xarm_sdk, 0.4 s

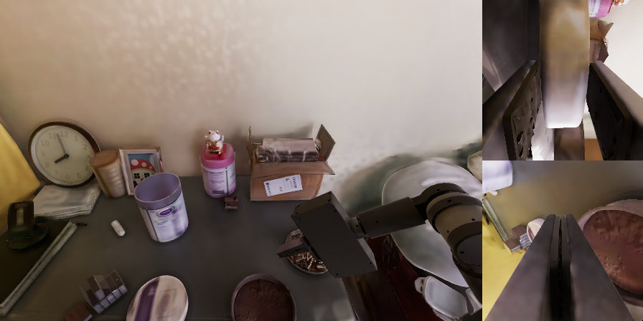R 421 -99 149, 15 73 -67, -40 -58 -71, 0. L 287 227 14, 90 -43 0, 0 0 100, 24. Base. Camera 145 0 583, 83 0 -56, 0 -100 0
right.set_servo_cartesian([421.3, -98.9, 149.3, -133.2, 12.0, -22.3])
right.set_gripper_position(0)
left.set_servo_cartesian([287.0, 226.6, 14.5, 89.8, 0.0, 64.3])
left.set_gripper_position(240)
base.move(0.0, 0.0, 0.0)

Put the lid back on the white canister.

right.set_servo_cartesian([421.6, -98.9, 149.6, -133.1, 12.0, -22.3])
left.set_servo_cartesian([288.5, 227.0, 25.4, 89.5, -0.1, 64.4])
left.set_gripper_position(0)
